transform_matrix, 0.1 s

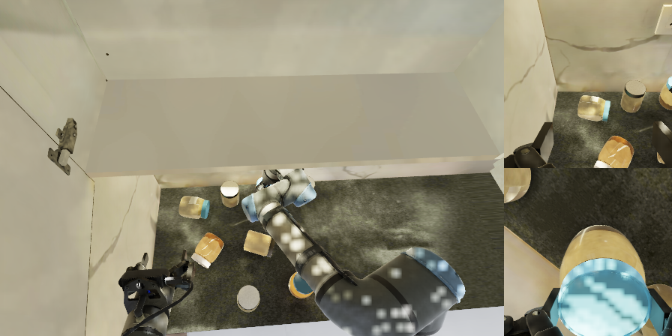R 693 -96 126, 14 10 -98, -69 73 -2, 75. L 371 203 419, 84 1 -55, 1 -100 0, 87. Camera 194 27 1109, 51 -7 -86, -7 -100 3
right matrix: -0.711 -0.688 0.144 0.693 -0.680 0.726 0.104 -0.096 -0.176 -0.024 -0.984 0.126; gripper: 0.075
left matrix: 0.548 0.014 0.836 0.371 0.008 -1.000 0.012 0.203 0.836 0.000 -0.548 0.419; gripper: 0.087

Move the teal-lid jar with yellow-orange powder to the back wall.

right matrix: -0.842 -0.508 0.179 0.703 -0.499 0.861 0.100 -0.090 -0.205 -0.006 -0.979 0.112; gripper: 0.057
